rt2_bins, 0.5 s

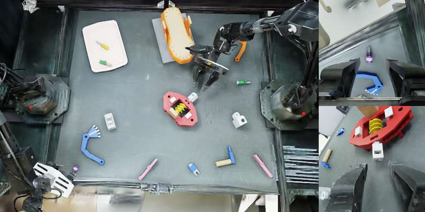R 49 -128 49, -80 42 -42, 59 57 -57, 34. L -271 331 49, 16 -8 -98, 45 89 0, 44. Camera -284 22 937, 28 0 -96, 2 -100 1

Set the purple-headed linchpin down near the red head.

0 128 128 128 128 128 128 130 130 127 116 128 128 128 94
